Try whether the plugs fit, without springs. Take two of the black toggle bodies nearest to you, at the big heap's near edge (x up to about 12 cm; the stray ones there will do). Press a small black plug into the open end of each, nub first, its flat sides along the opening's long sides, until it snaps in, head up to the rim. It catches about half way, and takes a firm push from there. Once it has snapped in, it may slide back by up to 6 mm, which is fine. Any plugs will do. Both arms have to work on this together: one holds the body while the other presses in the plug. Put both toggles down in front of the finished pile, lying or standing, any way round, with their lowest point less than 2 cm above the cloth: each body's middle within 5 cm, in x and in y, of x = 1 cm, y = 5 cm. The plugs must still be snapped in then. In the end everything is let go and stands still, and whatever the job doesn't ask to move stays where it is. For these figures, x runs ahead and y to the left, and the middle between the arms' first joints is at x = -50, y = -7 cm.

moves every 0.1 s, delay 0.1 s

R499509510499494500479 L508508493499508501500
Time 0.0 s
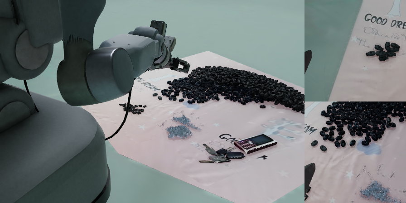C528 R516625538531559574592499462102e471567396 L425618597552555565578501438102e322567483

R497519520497487500479 L515515486499515502500
R499525526497486500466 L517522484499516503500
R500526527497487500477 L518524482499515503500
R499523523497490500486e532504522 L516521485499512503500
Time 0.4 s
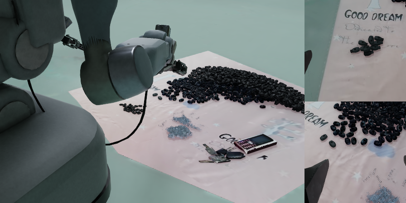C528 R515632546519562576597499477072e481568402 L431623591562557554565501424102e318566490

R500522523497490499480e531503524 L515521486499512503500
R497525525497488499483 L518522484499513502500e497499527
R498524523498490500488 L515521485499512502500
R499524522498490500485 L516522484498512503500
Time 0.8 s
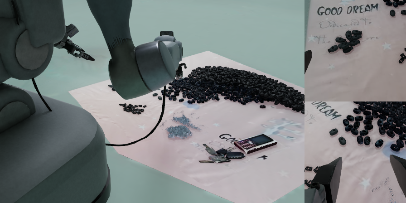C528 R513641556507564576600498492050e492570412 L439630585569559542550502414102e317566499

R498527524497489500487 L518522484499513503500
R500524521497490500491 L516520486499512502500
R499524522497490500490 L515521486499512502500
R496527524497489500492 L516522485499513503500
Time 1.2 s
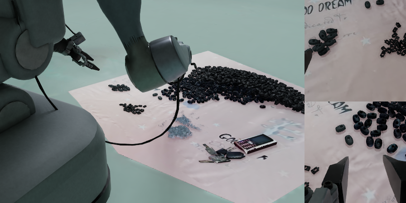C528 R512650564496567574600498507036e499572424 L446638579574562528534502406102e319566508

R497524522498491500495 L515520486499511503500
R498523519498491500500 L514519487499511502500
R497523517498491500500 L513518487499510502500
R497520516498493500500 L511517490499509502500
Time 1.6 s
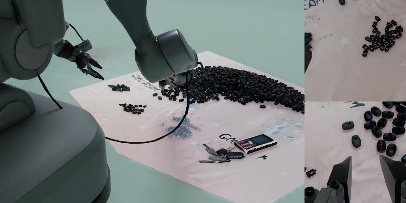C528 R510659572486569571598498521030e503572437 L453645573575564515518501402102e322568515

R498517512498494500500 L510513492499507502500
R498511507498496500500 L506510496500504501500
R499509506498496500492 L505508495500505501500
R497509506499495500492 L504509494499506502500
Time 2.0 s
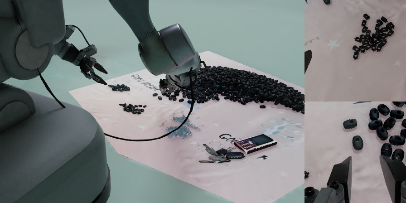C528 R510665577481570568596499528029e504572446 L456649569576565507509501400102e326569520

R497508506499495500494 L504507497500506501500
R498508504499496500500 L503506498500505501500
R498507505499496500500 L502507497499504501500
R497507504499496500500 L503507498500504501500
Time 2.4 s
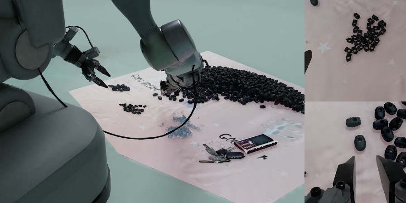C528 R509668578476571566594499534023e505571452 L458650567575566501501500400102e328570523

R497506505499495500500 L503507497500505501500
R498504503499497500500 L502504498499503501500
R500502502 L500503501
L499502500
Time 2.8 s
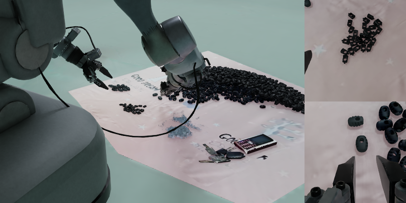C528 R509670580473572564592499539023e506571456 L459652567575567497496500400102e330570526

L499502499
R498500501 L500502499
R498500501 L500502500
hold
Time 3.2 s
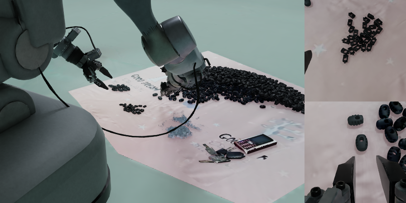C528 R509670580473572564592500539023e506571456 L459652567574567497496500400102e330570526

hold
hold
hold
R498503504 L507504498500493502472
R496505509 L515507496499485503472
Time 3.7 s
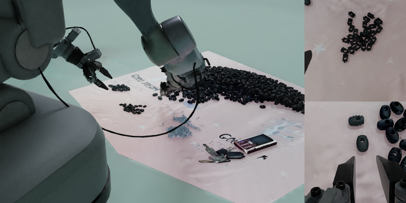C528 R508670580473572564592500539023e505571457 L459653568574568499498500400098e331571524

R493507514 L525506488498483502460
R494509516 L529506489499483502471
R495508513 L529508491499483503462
R497507510500499500500 L528509491499483503474
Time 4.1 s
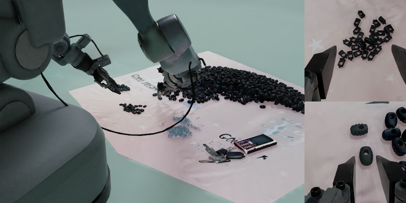C528 R505673585473572564592500539023e503571463 L468658565568572515523499403051e340577514

R500508506 L526513494499482503475
R500509503 L521517495498483503486
R500507500 L512513496498489502492e520505493
R500505499 L508512499499491503500e515502502
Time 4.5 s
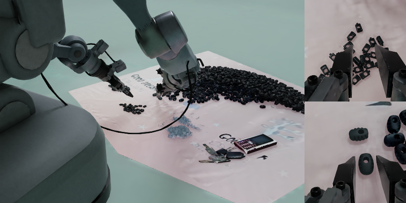C528 R504676588472572564592500540023e501571469 L478662563561574528545498411022e355582502

R501502500 L508513503500492504500
R500502500 L513510498499492502500
L508509500499493501500
L503507501500495501500e505500511
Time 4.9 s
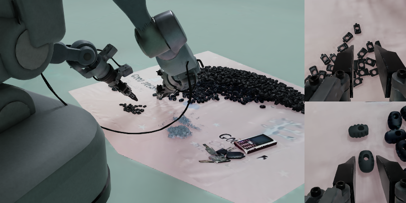C528 R504677588472572564592500540023e501571470 L482666563554577534555499416021e361583501

R501500500500500500477 L502506503500495501493e503500516
R501500501500500500477 L503506504501495502493
R500500500500500500486 L504506502500493502495
R499500500500500500487e505497500 L504507501499492502500e512500504
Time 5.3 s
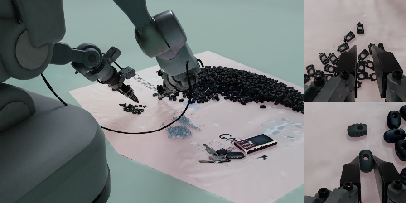C528 R505677588473572564592500540014e501570470 L484669564550578539561500421015e365583503

R499500500500500500487e506497500 L502507503499492502500e509500510
R503501498 L501504503501497501500
R504500499
R502500500
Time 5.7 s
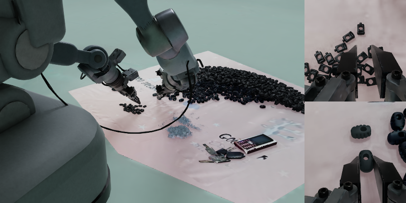C528 R504677588472572564592500540014e502570470 L485671564545579542568500426015e368584504

hold
hold
hold
hold
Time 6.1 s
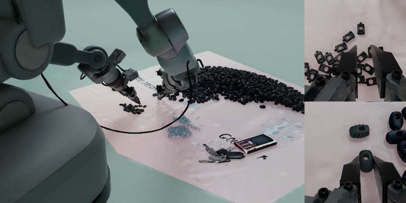C528 R504677588472572564592500540014e502570470 L485671564545579542568500426015e368584504

hold
hold
L505505505
L509509508
L511509510
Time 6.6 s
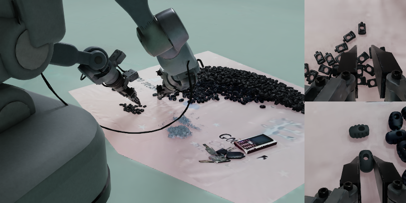C528 R504677588473572564592500540014e502570470 L485672565545579542568500426015e369583506

L510507508e509497525
L508506507e505497528
L506504508
L504502504
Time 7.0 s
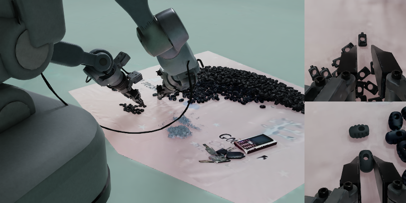C528 R504677588473572564592500540014e502570470 L488675568545579542568500427015e372583513

L502503501
L503504500e502497516
L503505501e502496520
L502504504
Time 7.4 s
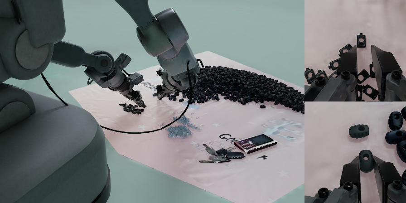C528 R504677588473572564592500540014e502570470 L489677568545579541568499427015e373582516

L502503502
L501502500
Le500499506
L499502499500500500486e500499506
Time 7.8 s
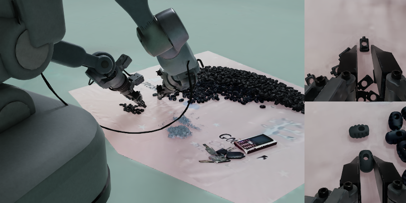C528 R504677588473572564592500540014e502570470 L490678569546578542568500427014e374582519

L499501499500500501486
L499501500500500501493
L499501500499500500493
L499501500499500500493
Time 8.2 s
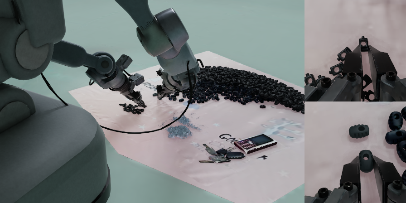C528 R504677588473572564592500540014e502570470 L490678569545579542568500426008e374581520

hold
hold
hold
hold
hold
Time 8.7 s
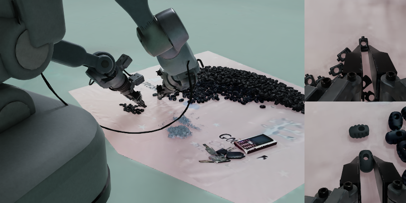C528 R504677588473572564592500540014e502570470 L490678569546579541568499426008e374581520

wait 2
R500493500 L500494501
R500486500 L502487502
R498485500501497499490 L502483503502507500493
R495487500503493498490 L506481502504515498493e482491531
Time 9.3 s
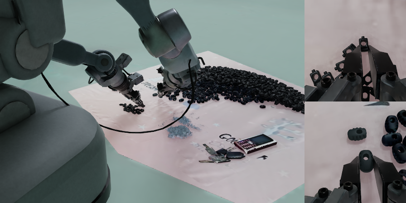C528 R505674588473572564592499540014e504569468 L488677569545580540566501425008e372581522

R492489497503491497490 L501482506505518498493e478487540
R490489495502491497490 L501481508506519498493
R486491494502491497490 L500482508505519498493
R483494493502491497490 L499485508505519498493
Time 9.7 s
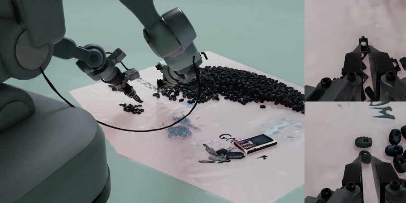C528 R503669587469571563586494550006e507568465 L486673572553578533546505412008e364576535

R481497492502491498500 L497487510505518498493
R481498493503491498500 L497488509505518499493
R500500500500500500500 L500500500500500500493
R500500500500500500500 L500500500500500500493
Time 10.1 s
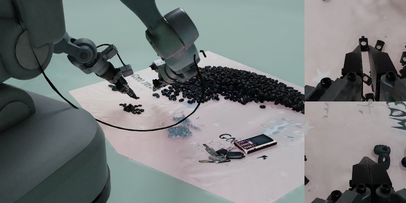C528 R498667585465570562581489558000e508568462 L482671576559577526527511404008e358571545

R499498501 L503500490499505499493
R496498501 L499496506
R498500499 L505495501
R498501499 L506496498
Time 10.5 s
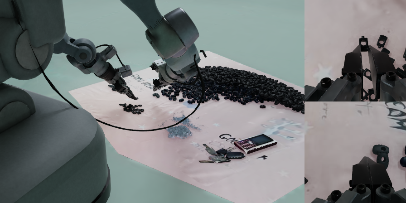C528 R498667585465570562581489558000e508568462 L481672576559577524526510404008e357570545

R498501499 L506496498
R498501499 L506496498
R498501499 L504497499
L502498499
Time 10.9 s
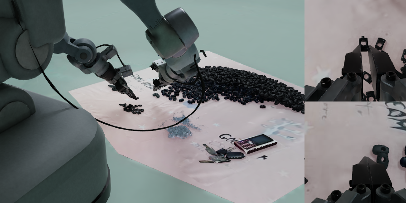C528 R498667585465570562581489558000e508568462 L482672575559577524525510404008e358570545

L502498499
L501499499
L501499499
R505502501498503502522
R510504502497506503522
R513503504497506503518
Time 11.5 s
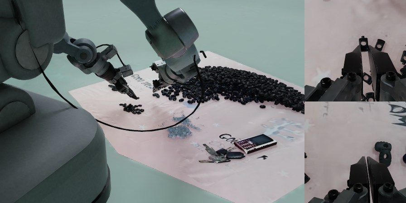C528 R499668584465571562582491557010e508568463 L482671575560577524525510404008e358570545

R510500504499505502506
R508500504499504502500
R508501503498505503500
R508501503498505503500
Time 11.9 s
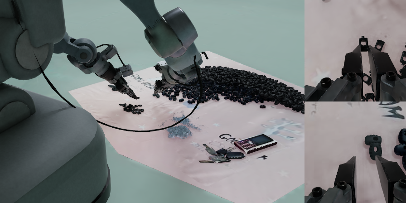C528 R502669585467571562586496552022e507568464 L482671575560577524525510404008e358570545

R509500504498505503500
R508500504498504502500
R505499504
R503498503
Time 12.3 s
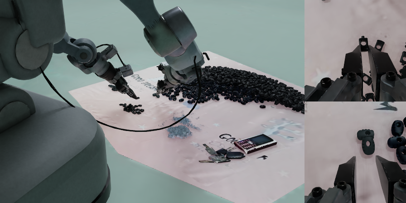C528 R504670585468572561588500547022e507568466 L482671575560577524525510404008e358570545

R501498502
R502498502
R501499502
R501499502
hold
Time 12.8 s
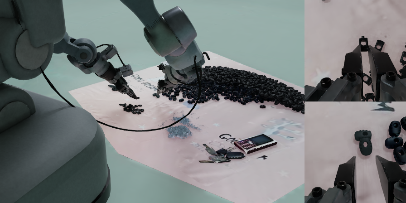C528 R505670586468572561588500547022e507568467 L482671575560577524525510404008e358570545

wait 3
R496505509500499500500
R493510516500497500500
R491511517499496499500
R498509507498498499500
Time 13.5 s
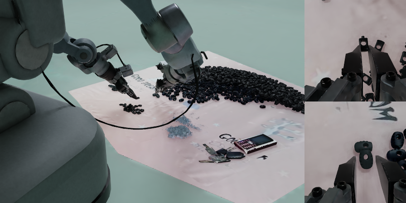C528 R502672591466572561587500549022e505567473 L482671575560577524525510404008e358570545

R501509501
R501511498
R498510499
R499507498
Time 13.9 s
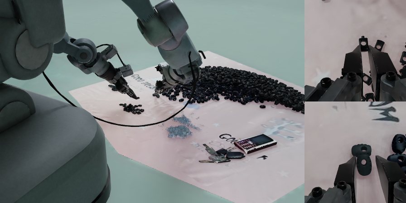C528 R502675592466572560587500549022e502566479 L482671575560577524525510404008e358570545

R500504498499499500478
R500502498500499500478
R500501499500500499487
R499502498499500499487
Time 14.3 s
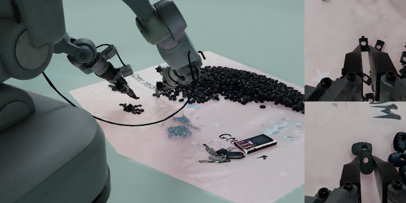C528 R502675593466572560587500550014e501566481 L482671575560577524525510404008e358570545

R500502497499499500487
R502502494500501500490
R503500494500503500490
R502499492
